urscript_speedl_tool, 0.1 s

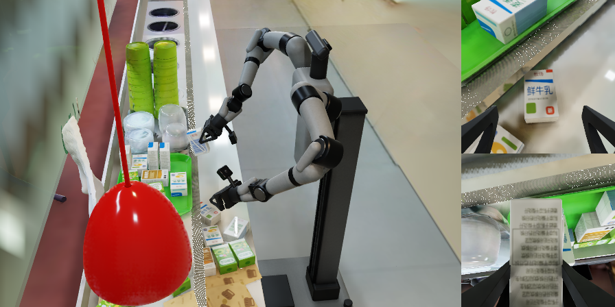R -115 1084 1689, -67 74 -5, -5 -11 -99, 37. L -41 1165 1424, -61 54 57, 68 0 73, 77. Camera 1324, 0 56 83, 100 0 0

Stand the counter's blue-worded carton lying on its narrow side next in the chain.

speedl(in_tool([-0.058, 0.013, 0.070, -0.08, -0.48, -0.21]), a=5) # right
rq_move(255) # right
speedl(in_tool([-0.062, 0.035, 0.133, 0.30, -0.45, 0.00]), a=5) # left
rq_move(33) # left
